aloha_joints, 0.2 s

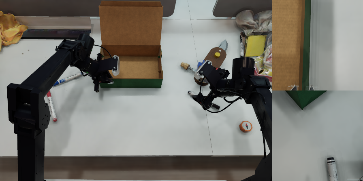R joints -5 93 69 -41 -32 -49, 386 -240 126, 38 49 -78, 78 -63 -2, 87. L joints -15 130 112 -59 33 73, 449 94 64, 0 -59 -81, -100 -1 0, 3. Camera -2 -2 848, 46 -1 -89, 1 -100 1
[-0.254, 2.275, 1.946, -1.030, 0.580, 1.267, 0.03, -0.089, 1.615, 1.211, -0.721, -0.565, -0.855, 0.99]

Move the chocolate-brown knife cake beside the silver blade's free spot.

[-0.227, 2.404, 2.185, -1.149, 0.569, 1.295, 0.00, -0.071, 1.618, 1.213, -0.653, -0.464, -0.708, 1.00]
